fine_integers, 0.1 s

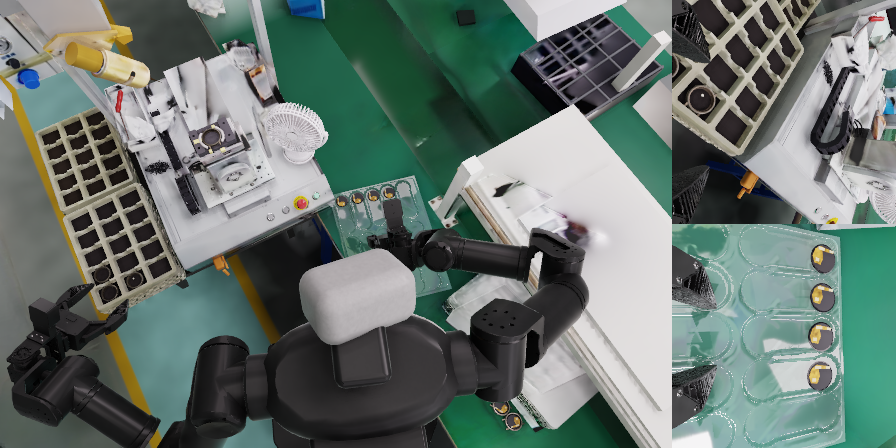R 393 -139 14, 47 5 -88, 11 -99 0, 54. L 268 556 215, 71 -40 -58, -49 -87 0, 92. Camera -22 29 1366, 33 -2 -95, -11 -99 -2
39274,-13913,1352,-30165,-1598,-7618,5352,26786,55620,21538,25198,-6534,12959,9240

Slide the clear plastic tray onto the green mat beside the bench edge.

38279,-15145,1449,-29836,-3021,-7523,4086,26786,55621,21538,25198,-6534,12959,9240
